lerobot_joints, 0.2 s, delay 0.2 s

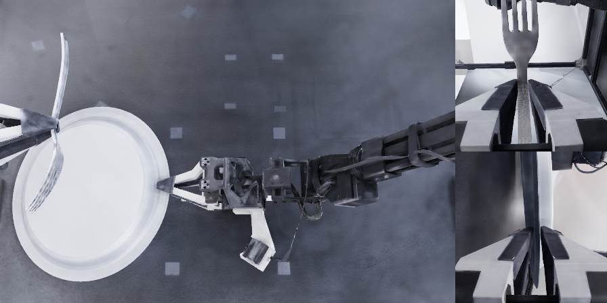R joints -2 30 32 -2 -52 -90, 4 87 80, 1 99 -16, -1 16 99, 5. L joints 1 -57 65 13 -8 78, 11 175 320, 3 -100 -2, -1 2 -100, 7. Camera -152 -6 785, 28 1 -96, 0 -100 -1
{"right_j1.pos": -2.1, "right_j2.pos": 30.5, "right_j3.pos": 31.5, "right_j4.pos": -1.8, "right_j5.pos": -52.5, "right_j6.pos": -90.3, "right_grip.pos": 9, "left_j1.pos": 1.3, "left_j2.pos": -56.7, "left_j3.pos": 64.8, "left_j4.pos": 12.8, "left_j5.pos": -7.8, "left_j6.pos": 78.1, "left_grip.pos": 12}

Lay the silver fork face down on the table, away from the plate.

{"right_j1.pos": -2.1, "right_j2.pos": 29.3, "right_j3.pos": 29.3, "right_j4.pos": -1.9, "right_j5.pos": -41.8, "right_j6.pos": -89.9, "right_grip.pos": 100, "left_j1.pos": 1.3, "left_j2.pos": -56.7, "left_j3.pos": 64.8, "left_j4.pos": 12.8, "left_j5.pos": -7.8, "left_j6.pos": 78.1, "left_grip.pos": 0}
